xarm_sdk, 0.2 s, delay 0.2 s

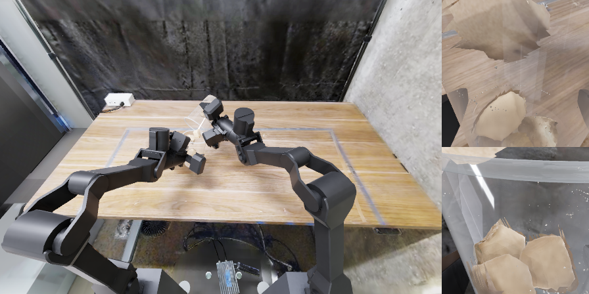R 510 69 238, 72 69 7, -29 21 93, 73. L 428 118 112, 72 -46 -52, -54 -84 1, 73. Camera -50 -1 642, 69 2 -72, 2 -100 -1
right.set_servo_cartesian([509.7, 69.2, 237.7, 85.9, 20.7, 132.5])
right.set_gripper_position(721)
left.set_servo_cartesian([428.0, 117.6, 112.4, 178.8, -58.9, -31.4])
left.set_gripper_position(722)

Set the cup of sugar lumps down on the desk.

right.set_servo_cartesian([498.9, 77.6, 247.1, 83.3, 30.8, 131.1])
right.set_gripper_position(707)
left.set_servo_cartesian([434.0, 113.3, 110.7, 177.2, -64.9, -30.0])
left.set_gripper_position(702)
